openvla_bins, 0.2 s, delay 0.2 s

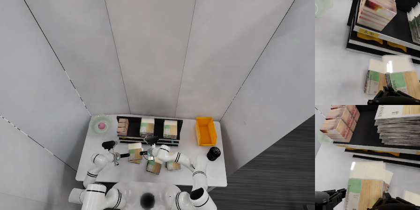R -106 354 1313, -44 26 86, 89 1 45, 0. L -220 366 1302, 34 19 92, 93 -21 -30, 0. Camera 1416, 1 -56 -83

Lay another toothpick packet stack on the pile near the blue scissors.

151 108 101 127 132 134 0 151 106 102 128 132 133 0
